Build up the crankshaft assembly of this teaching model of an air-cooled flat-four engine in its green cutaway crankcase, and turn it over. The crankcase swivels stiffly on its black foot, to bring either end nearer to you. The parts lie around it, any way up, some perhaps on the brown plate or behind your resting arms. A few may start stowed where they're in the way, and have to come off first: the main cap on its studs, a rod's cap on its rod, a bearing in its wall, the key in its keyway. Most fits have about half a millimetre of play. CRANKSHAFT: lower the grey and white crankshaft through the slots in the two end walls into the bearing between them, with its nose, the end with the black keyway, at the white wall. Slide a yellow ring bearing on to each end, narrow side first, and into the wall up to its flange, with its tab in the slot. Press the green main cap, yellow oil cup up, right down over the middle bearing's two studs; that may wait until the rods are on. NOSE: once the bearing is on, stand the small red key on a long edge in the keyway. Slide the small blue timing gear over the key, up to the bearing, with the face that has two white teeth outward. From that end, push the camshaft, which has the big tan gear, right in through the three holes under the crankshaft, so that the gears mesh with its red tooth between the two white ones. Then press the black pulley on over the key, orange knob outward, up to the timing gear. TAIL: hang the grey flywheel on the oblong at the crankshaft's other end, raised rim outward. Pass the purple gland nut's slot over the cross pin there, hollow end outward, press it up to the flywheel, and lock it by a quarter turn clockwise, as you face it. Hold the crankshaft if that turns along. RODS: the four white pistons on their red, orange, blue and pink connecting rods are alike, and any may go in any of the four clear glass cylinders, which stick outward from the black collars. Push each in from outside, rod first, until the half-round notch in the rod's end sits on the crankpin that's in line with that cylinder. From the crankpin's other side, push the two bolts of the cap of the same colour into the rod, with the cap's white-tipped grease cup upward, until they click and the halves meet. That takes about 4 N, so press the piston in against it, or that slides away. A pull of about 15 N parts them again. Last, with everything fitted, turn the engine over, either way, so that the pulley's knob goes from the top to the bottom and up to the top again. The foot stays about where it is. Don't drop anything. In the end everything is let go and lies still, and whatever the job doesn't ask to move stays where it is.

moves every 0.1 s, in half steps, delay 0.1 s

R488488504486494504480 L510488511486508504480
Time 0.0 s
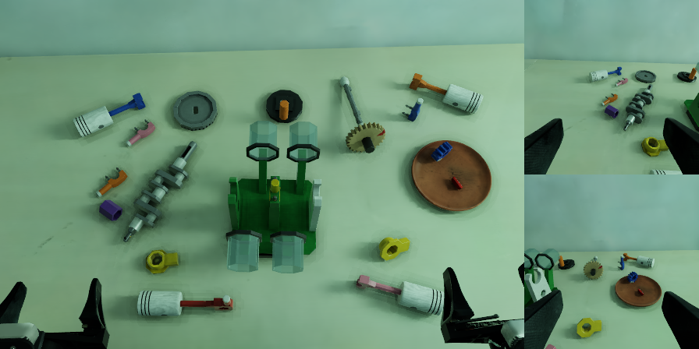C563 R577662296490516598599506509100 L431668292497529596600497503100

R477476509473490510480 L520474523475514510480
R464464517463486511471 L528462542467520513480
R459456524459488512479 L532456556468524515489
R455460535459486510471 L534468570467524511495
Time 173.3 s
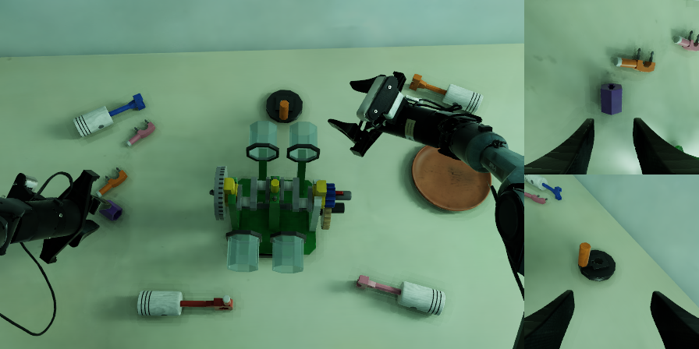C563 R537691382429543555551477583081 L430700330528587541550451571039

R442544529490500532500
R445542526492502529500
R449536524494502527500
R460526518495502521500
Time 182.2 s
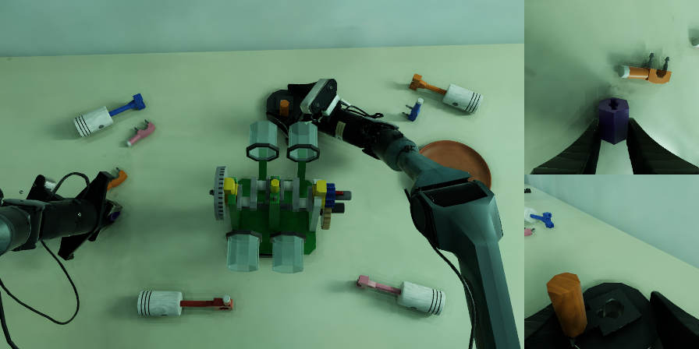C563 R509710396419525553555500584074 L432711335527587541549451572026

L502500498500500500474
L501500496500500500475
hold
hold
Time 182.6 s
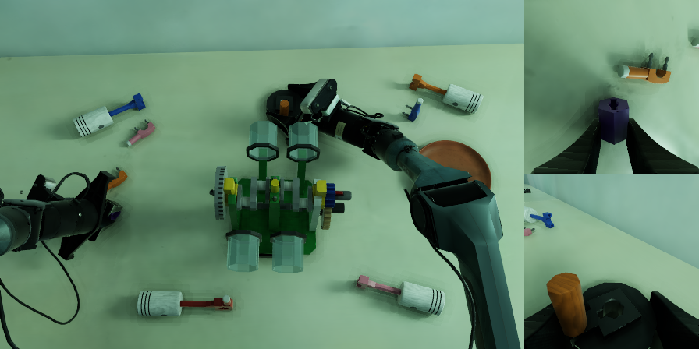C563 R509710396419525553555500584074 L432711335527587541549451572025

hold
hold
hold
hold
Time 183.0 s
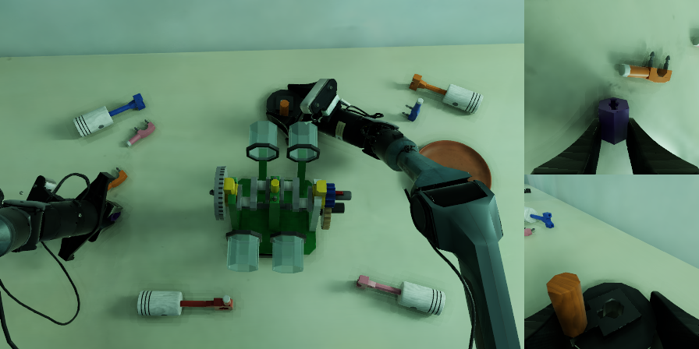C563 R509710396419525553555500584074 L432711334527587541549451572025

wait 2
R498470500 L505474503500504500490
R498442502500502502490 L511450505502508502490
R499416506501506508490 L517450506503518506490
R497392510504510514490 L523458507505528507490
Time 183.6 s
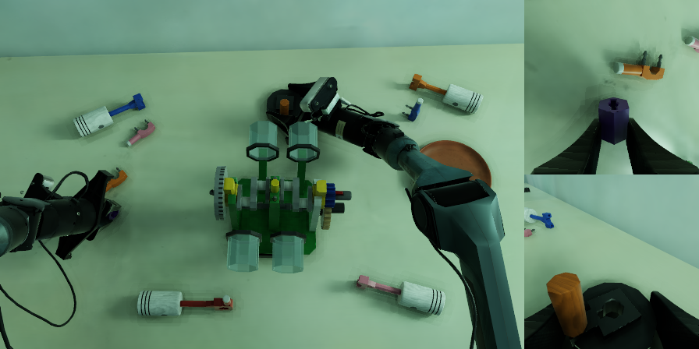C563 R509708396420526554556501583074 L432707334526587541551451571025

R497390510504512516490 L525470506503530508490
R497390510503514518490 L525476504503532510490
R499390508501516520490 L525480504505532509490
R501390508501518520490 L525480504505532509490
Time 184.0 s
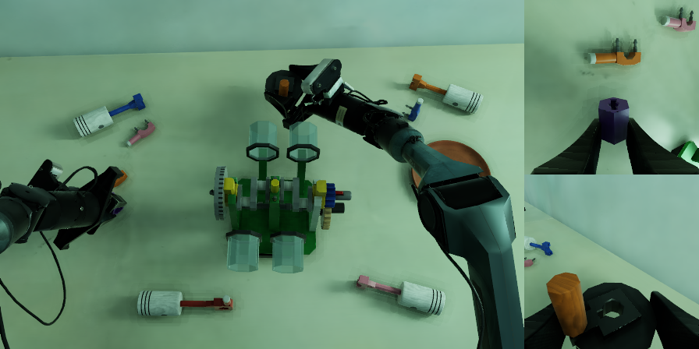C563 R509693398422521559561503579074 L436703334528588539564453560025

R505388505501518522490 L525482504505532509490
R507386503501518524490 L523482505506532511490
R508388501501518524490 L521482505506532511490
R510388497499518524490 L521482505506534511490
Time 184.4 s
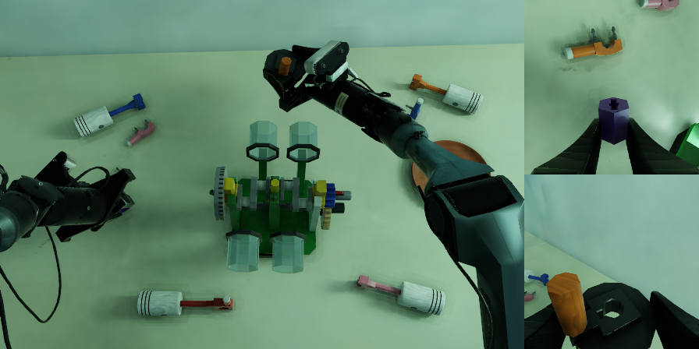C563 R509679399427514566568511573074 L440701334530588536576455548025

R511388492499516524490 L521484505506534511490
R513388490500516526490 L521484503506534511490
R516390486500518528490 L521484503506534511490
R518390483498518529490 L521484503506534511490
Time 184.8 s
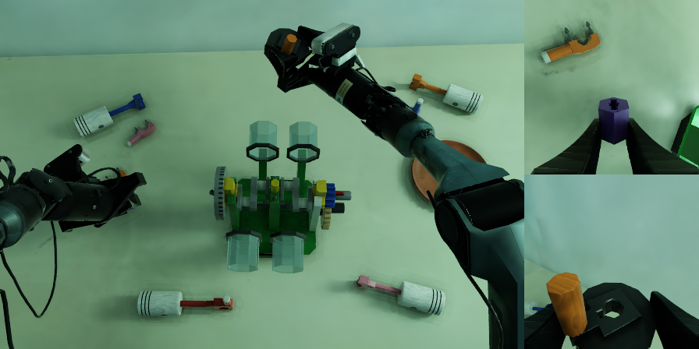C563 R510664398432506573573520566074 L443700334530589533585459533025

R519396481498518529490 L519486503506534511490
R524398472494518531490 L520484501506536513490
R527402464489518534490 L522484501506540515490
R522424471492514527490 L516486502506532511490
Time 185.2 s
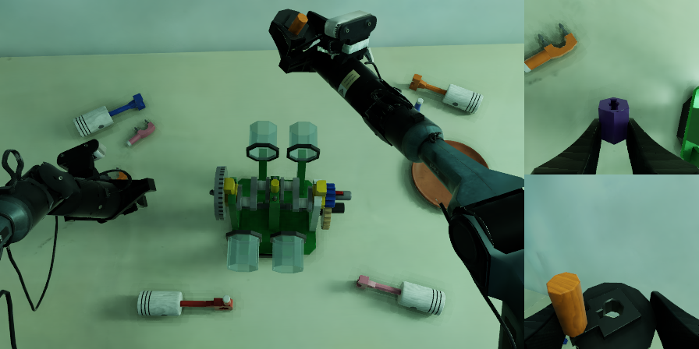C563 R513650395440500580575535556074 L446698334531590530592464515025

R525436466488512530490 L516486502506534513490
R528444460485514535490 L518484501506538515490
R534456453479514537490 L522482501509544517490
R535462448477514540490 L522482501509546519490
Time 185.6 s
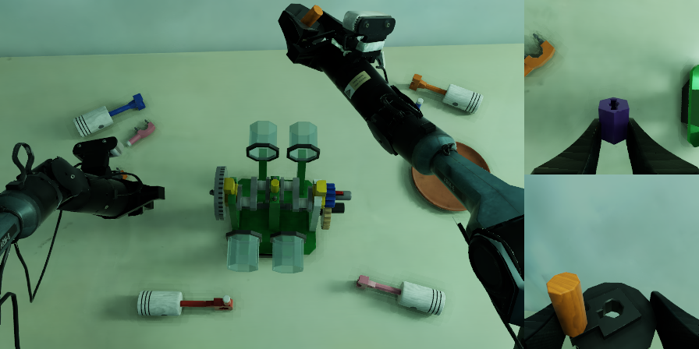C563 R517643389447499585573551545074 L450697334530592527595471496025

R535480448475514540490 L520484501509546519490
R535494448473514538490 L520484501509546519490
R535510446471514537490 L518482499507546519490
R535518446469512537490 L518482499507546519490
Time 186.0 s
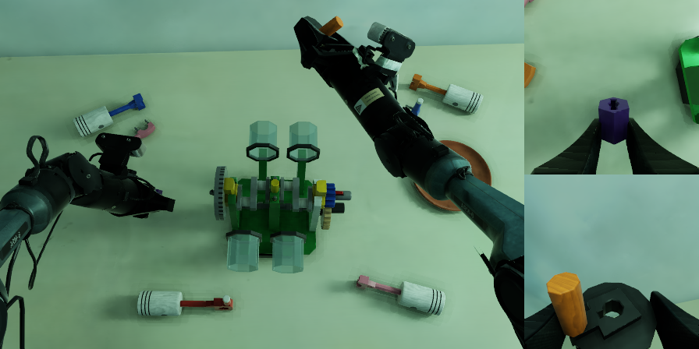C563 R522642380455504589564571529074 L453696333527593524593480470025

R534528444469512537490 L516482502507546519490
R534536444471512535490 L516482502509546519490
R532542445470514533490 L514482502509544519490
R533544447472514530490 L514484502507542519490
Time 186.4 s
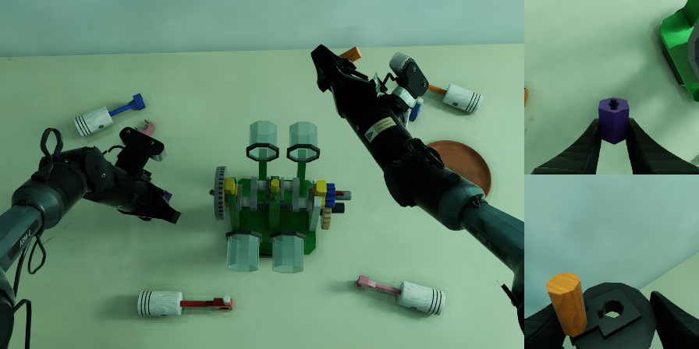C563 R527650371460515590551586508074 L457694332524595520584490446025

R525526462481510523490 L508486503506532513490
R525528462483510523490 L508486503506530513490
R526534458481512523490 L508486503506532515490
R525530460483512521490 L508484503506528513490
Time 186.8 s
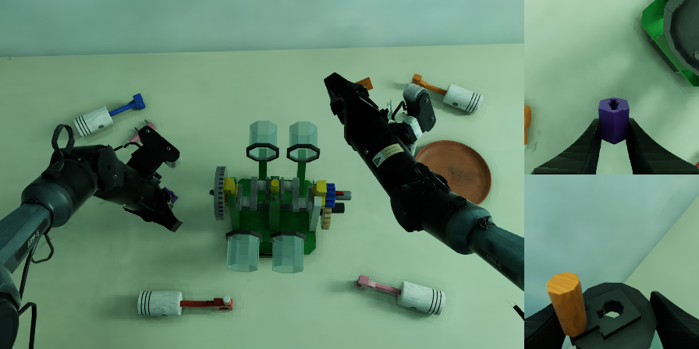C563 R532659363464524590540591491074 L459693332520596519572498431025

R527532460483512521490 L507484503504530516490
R530534455483514523490 L507484505506530515490
R526530458485512520490 L507484505506528513490
R528532456485514520490 L507484505506528515490
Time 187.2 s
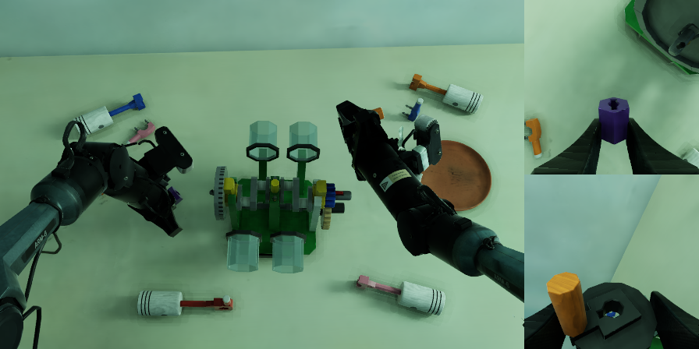C563 R536668355467534588529593476074 L461691332516597518560505420025

R532532453483516521490 L507482505506530515490
R528528456485516520490 L507482505504528516490
R530532453485518520490 L507482505504530516490
R531536449485518520490 L507482505506530515490
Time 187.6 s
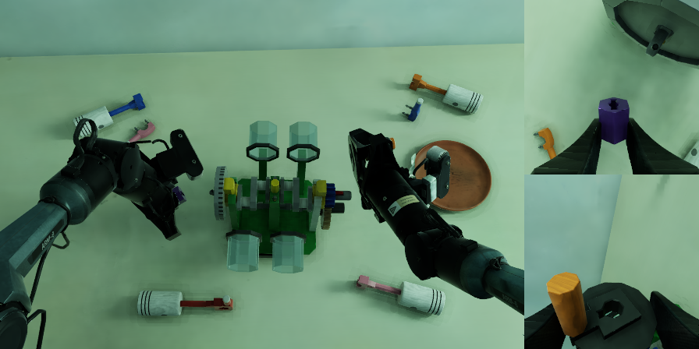C563 R541676347471542586517591462074 L462690332513597519545511411025

R529534451484518518490 L507484505506528515490
R516532455488516516490 L507484507507530517490
R501528464490514514490 L507482507507528517490
R496524470494514511490 L507482507504526516490
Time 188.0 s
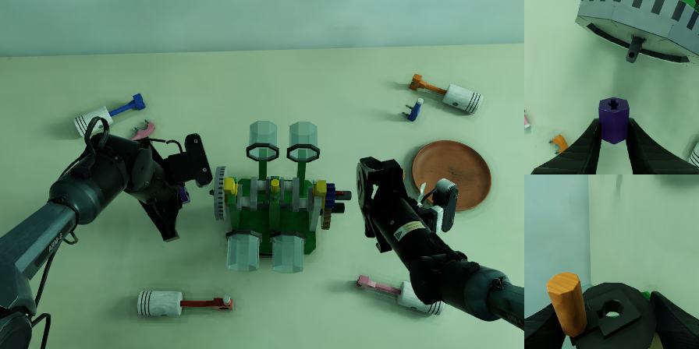C563 R544684338475549583506587450074 L464688332509598520529517406025

R500512484497510508490 L503488506504518512490
R503506493501506504490 L505486507504524516490
R504500501 L511484508507530519490
R505498503 L509484509504524516490
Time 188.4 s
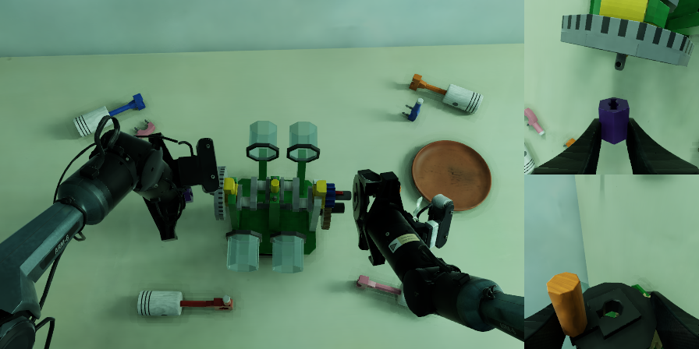C563 R543687335476551583500585447074 L466686333505598521514521403025

R505496503 L509492507504518512490
R504496501 L509498505501510510490
R504498501 L513500504501508508490
L513500506501508508490
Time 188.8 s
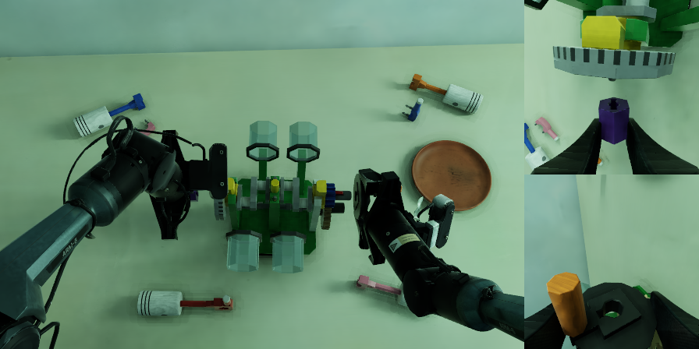C563 R543686335477550583500585448074 L469684333503597523502523403025

L513500506501506508490
L513502506501506508490
L507502507499504506490
L501502506
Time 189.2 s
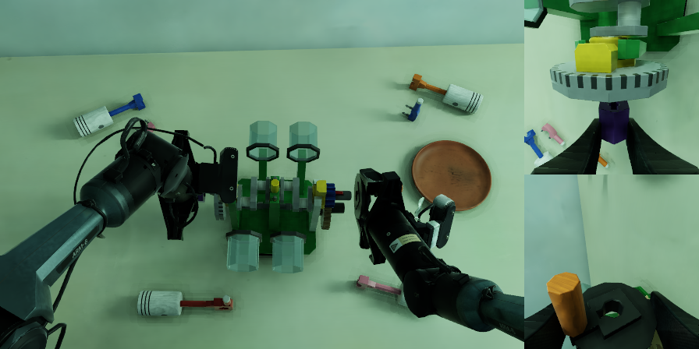C563 R543686335477550584499586449074 L471684333501597524496524403025

L497500505
L497500505
L497500505
L497500505
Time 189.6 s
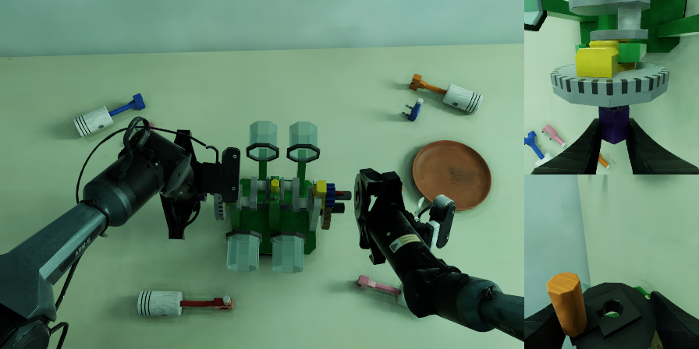C563 R543686335477550584499586449074 L472685333501597524496524403025

L497502505
L498502502
hold
hold
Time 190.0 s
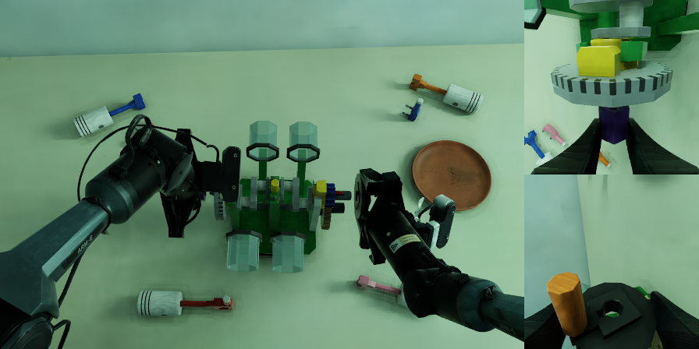C563 R543686335477550584499586449074 L471685334500597524495524403025

hold
R494500501
R488498500
R490498501
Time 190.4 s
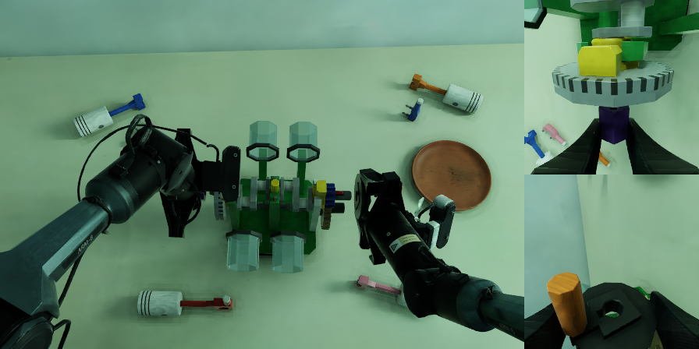C563 R543687335477550583500586448074 L471685334500597524496524403025

R490496503
R491494505
R491492505
R489492506
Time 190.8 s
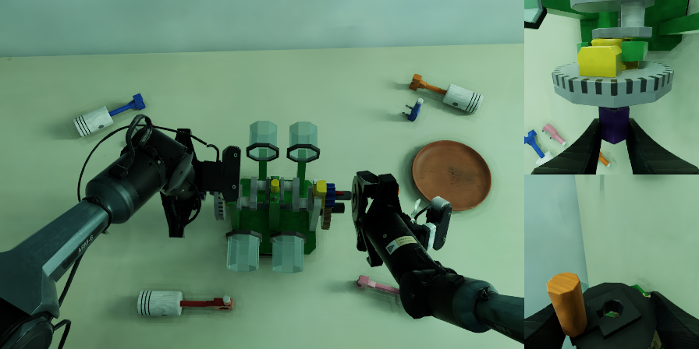C563 R542687334477551583500585448074 L471685334500597524496524403025

R489492508
R489494508
R485494506
R480494505
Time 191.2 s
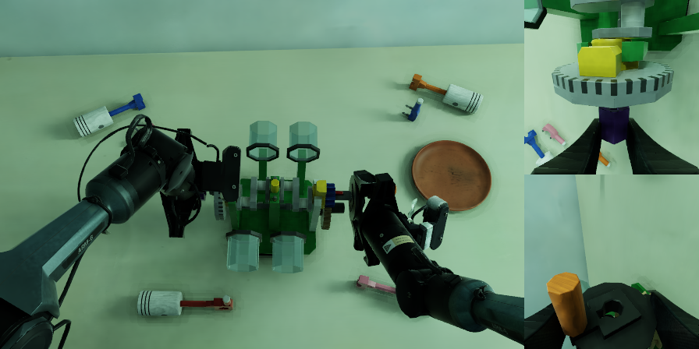C563 R541687335477551583500585448074 L471685334500597524496524403025

R480492505
R475492506
R468492505
R466490505
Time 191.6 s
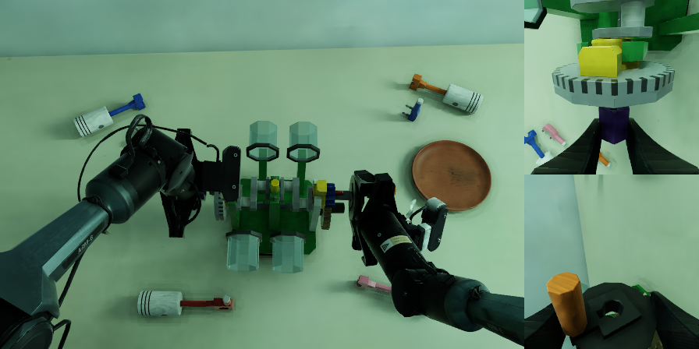C563 R541687335480551584498585448074 L471685334500597524496524403025

R500500500500500500490
hold
hold
R494500501
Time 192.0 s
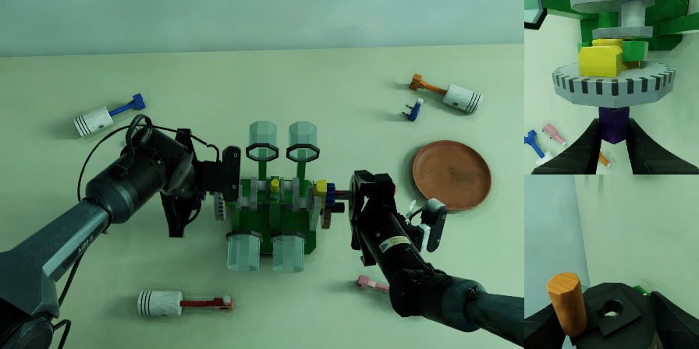C563 R541687335481551584497585448074 L471685334500597524496524403025

R494498501
R500498500502496500490
R506496501502492502490
R510496503502490502490
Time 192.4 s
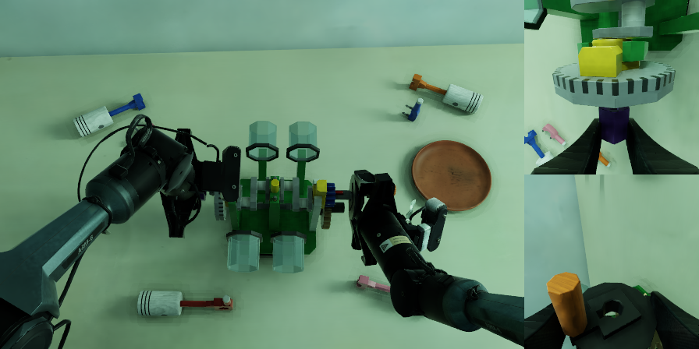C563 R541688335480550584498585448074 L471685334500597524496524403025

R508492503502492502490
R507490503
R507490503
R507492503
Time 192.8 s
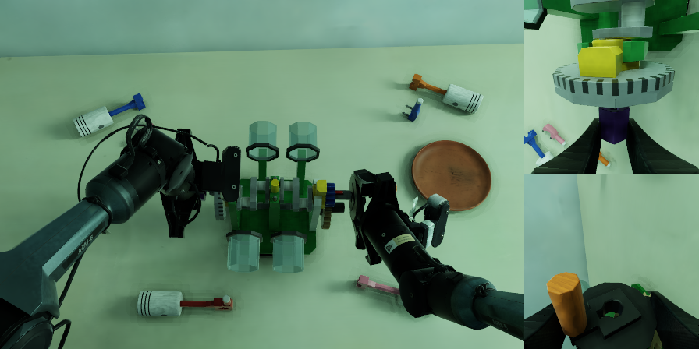C563 R541687335475550583501586449074 L471685334500597524496524403025

R507492503
R507492503
R507492503
R506494501
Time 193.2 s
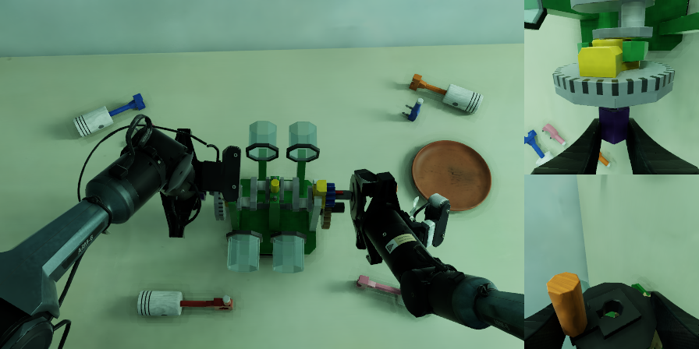C563 R542687335475550583501586449074 L471685334500597524496524403025

R504496501
hold
hold
hold
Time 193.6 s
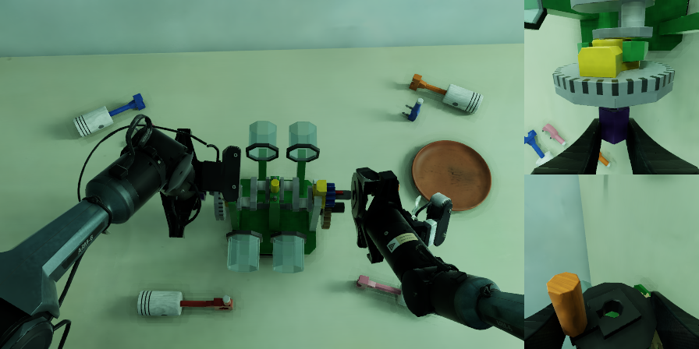C563 R542686335475549583500586449074 L471685334500597524496524403025

hold
R496498501
R492496499
R488496500
R486496500
R482494503
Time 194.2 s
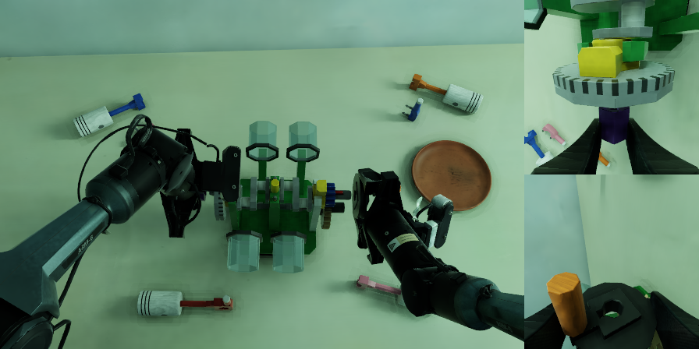C563 R542687335477550583498585448074 L471685334500597524496524403025

R482494503
R478496503
R476498503
R478498503
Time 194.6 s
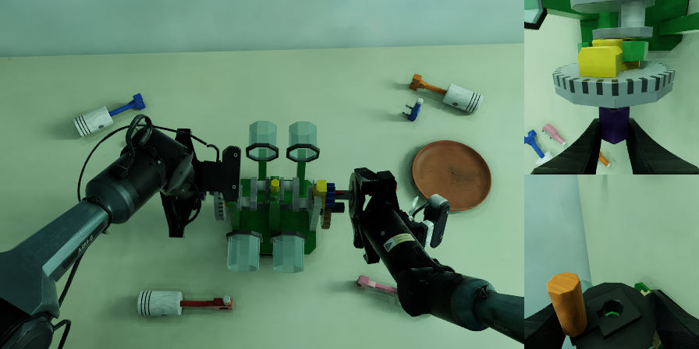C563 R541686335476550584498586449074 L471685334500597524496524403025

R478500503
R474500504
R474498504
R470498504504494497490
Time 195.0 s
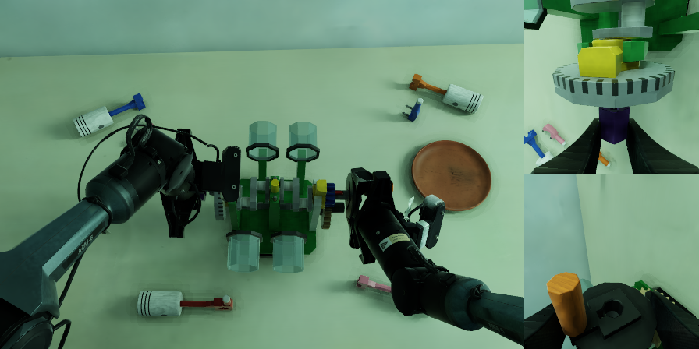C563 R539686335477550584498585448074 L471685334500597524496524403025

R468498503504494497490
R472498504504496497490
R472498504
R472498504
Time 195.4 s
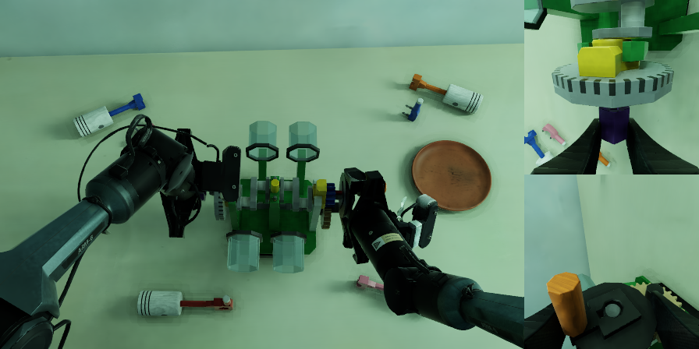C563 R537686335477550584498586448074 L471685334500597524496524403025

R474498504
R480498503
R484498502504496497490
R484498502504496497490
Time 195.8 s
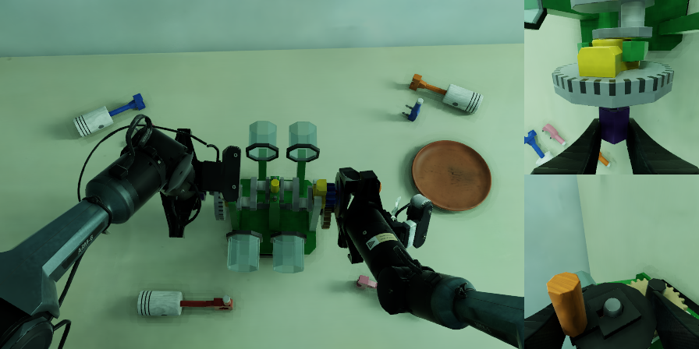C563 R535686335477550584498586448074 L471685334500597524496524403025

R486498504504496497490
R492498503
R492498501
R492498501
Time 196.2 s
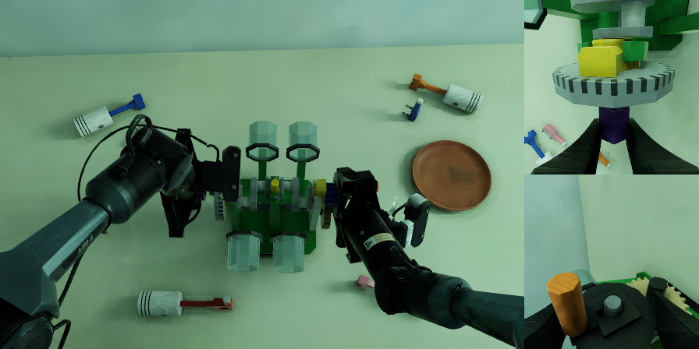C563 R534686336477549584499586449074 L471685334500597524496524403025

R494498501
R500500500500500500490
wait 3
R500498500
hold
R502498500500500500514
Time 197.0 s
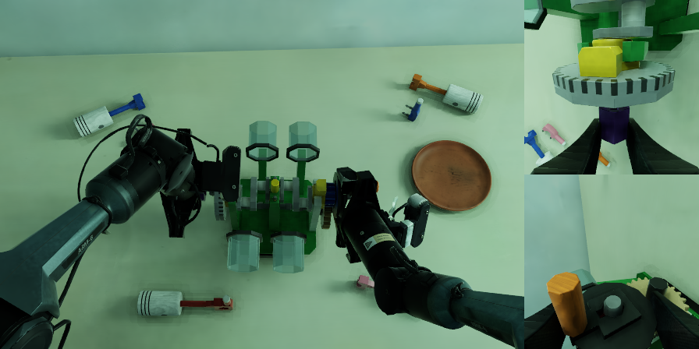C563 R534686336477549584499586449074 L471685334500597524496524403025

R502498500500500500509
R502498500500500500506
R506502497
R508504497
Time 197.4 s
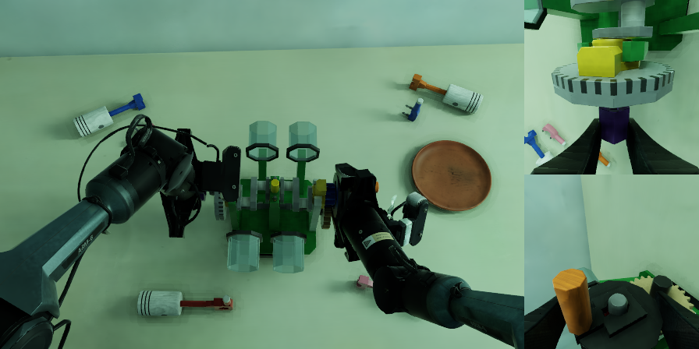C563 R533685336477548584499587450082 L471685334500597524496524403025

R506504497
R508496483
R510490470
R515482453
R518476445
R539460448
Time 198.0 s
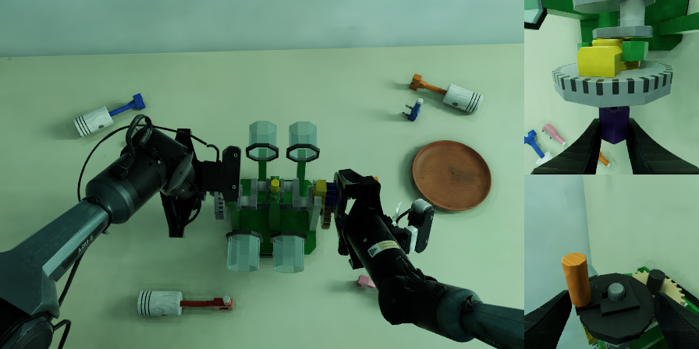C563 R534683331476548585500587451082 L471685334500597524496524403025

R556450454496504499500
R553456476496500499460
R542470496496498499460
R523488503496496499465
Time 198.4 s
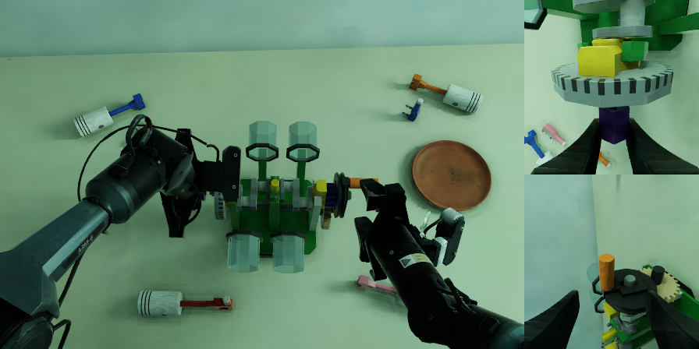C563 R541673326476547585499587451057 L471685334500597524496524403025

R510500501496496499485
R502502500498498500495
hold
hold
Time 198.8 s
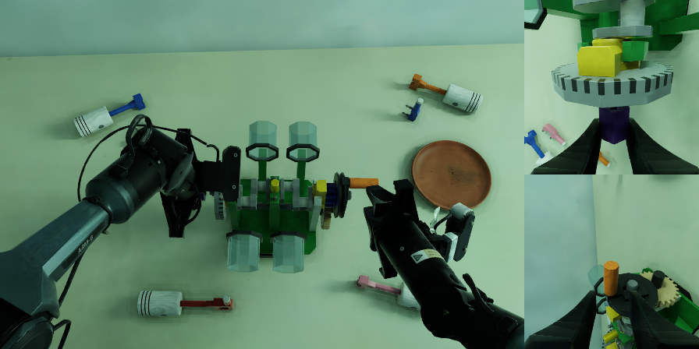C563 R543672326475548584501587451032 L471685334500597524496524403025

hold
hold
hold
hold
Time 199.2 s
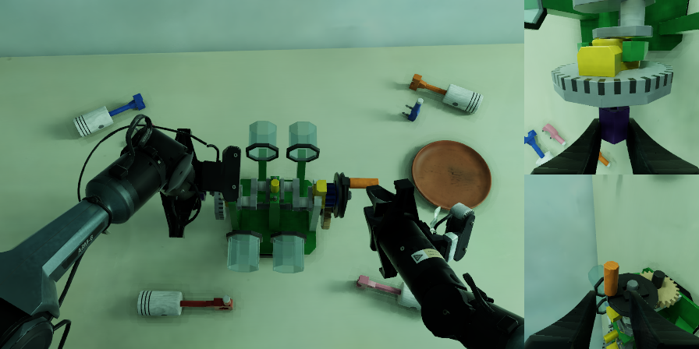C563 R543673326475548584500587450032 L471685334500597524496524403025

hold
R499504510488500500500
R499508522478500499500
R494510531470500500500
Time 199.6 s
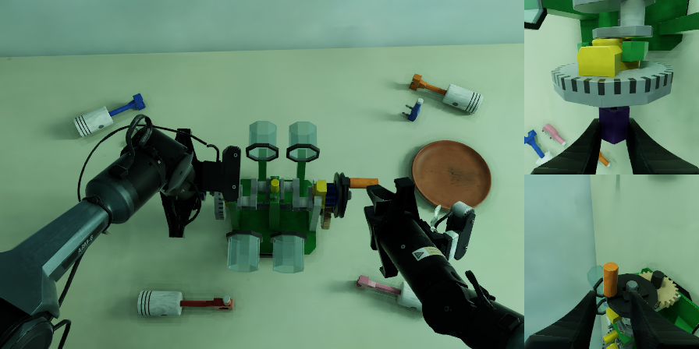C563 R543672327475551583500585448032 L471685334500597524496524403025

R495516533468500501500
R493516521476498499500
R492518515486498500500
R490520516494498499500
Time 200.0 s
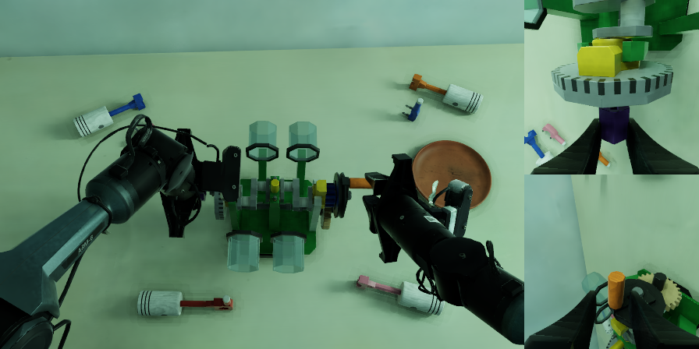C563 R543673331476562575498577436032 L471685334500597524496524403025

R490520516
R490518518
R492514515
R492514515
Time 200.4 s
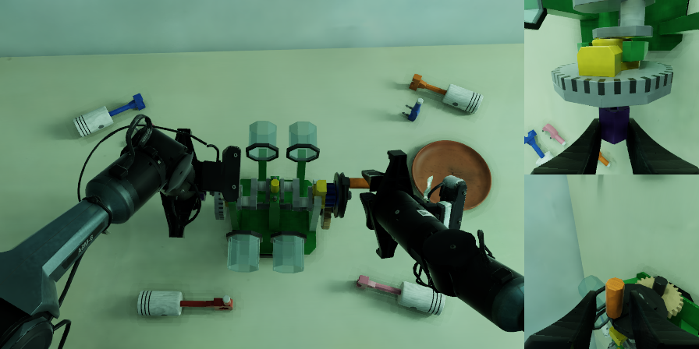C563 R543676334476563574499576435032 L471685334500597524496524403025

R492516515
R494514513
R495510509
R497506505
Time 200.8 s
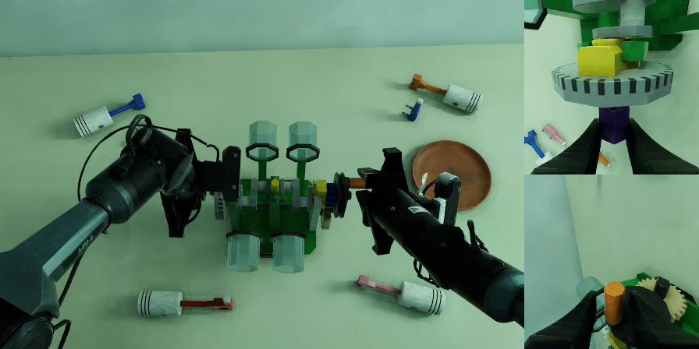C563 R541677335475563574499576435032 L471685334500597524496524403025

R497506505
R499506504
R498504502500500500482
R498502500500500500482
